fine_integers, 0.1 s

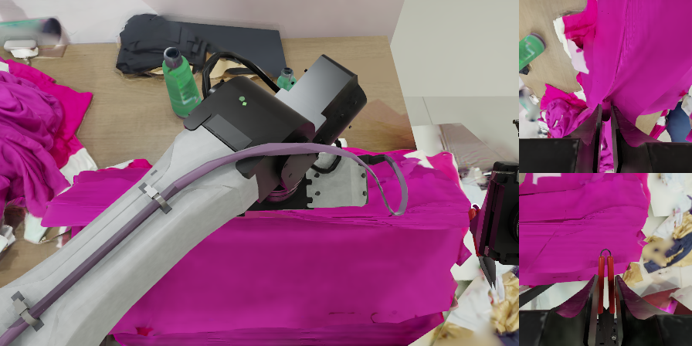R 210 -280 255, 70 -3 -71, -7 -100 -3, 16. L 281 5 235, 38 -2 -92, -92 1 -38, 9. Camera 1 -10 726, 52 -1 -85, -3 -100 -1
21009,-28036,25521,-29007,1249,-11940,1611,28102,521,23543,-19993,20279,-4205,895

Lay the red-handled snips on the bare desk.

26457,-27673,26774,-29066,961,-12804,0,22029,1085,17927,-21343,21347,-1595,0
